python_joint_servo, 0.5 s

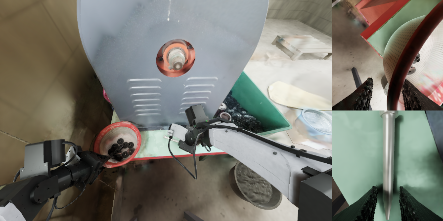R joints 12 108 63 -32 -11 -52, 359 -114 15, 18 23 -96, 90 -44 7, 30. L joints 11 78 39 -29 21 -48, 287 208 64, 41 -30 -86, 70 -51 51, 39. Camera 176 2 551, 57 -9 -82, -9 -99 5
right.servo_j([0.207, 1.879, 1.103, -0.559, -0.193, -0.912])
right.gripper.move(0.030)
left.servo_j([0.187, 1.363, 0.687, -0.505, 0.372, -0.841])
left.gripper.move(0.039)

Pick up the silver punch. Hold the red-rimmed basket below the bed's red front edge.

right.servo_j([0.177, 1.669, 1.219, -0.908, -0.194, -0.945])
left.servo_j([0.279, 1.159, 0.906, -0.959, 0.411, -0.749])
left.gripper.move(0.040)
